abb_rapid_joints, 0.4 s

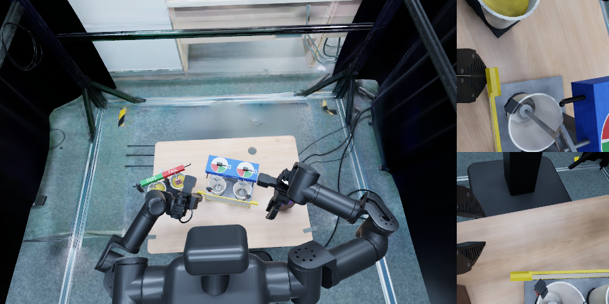R joints -47 -69 61 -130 -32 72 66, 260 -222 178, -36 29 -88, 88 -21 -43, 35. L joints -11 32 -25 -116 87 74 59, 380 102 88, 37 -16 -92, -38 -93 1, 0. Camera 9 -38 1379, 42 -1 -91, -5 -100 -1
T_ROB_R: MoveAbsJ [-47.3,-69.3,61.0,-130.0,-32.4,71.7,65.9], vmax, fine, tool0;
T_ROB_R: g_MoveTo 34.8;
T_ROB_L: MoveAbsJ [-11.5,31.7,-24.7,-116.4,87.4,74.2,59.0], vmax, fine, tool0;
T_ROB_L: g_MoveTo 0.0;

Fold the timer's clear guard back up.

T_ROB_R: MoveAbsJ [-47.6,-69.4,61.0,-129.9,-32.3,71.7,66.1], vmax, fine, tool0;
T_ROB_R: g_MoveTo 36.1;
T_ROB_L: MoveAbsJ [-7.2,33.8,-23.0,-121.4,90.3,73.4,62.2], vmax, fine, tool0;
T_ROB_L: g_MoveTo 15.0;
